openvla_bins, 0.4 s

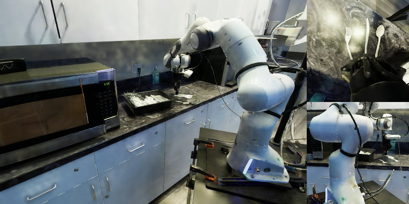R 190 -74 1278, 2 92 39, -41 37 -83, 4. Camera 511, 0 -91 -41

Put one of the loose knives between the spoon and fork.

127 140 133 128 129 129 0
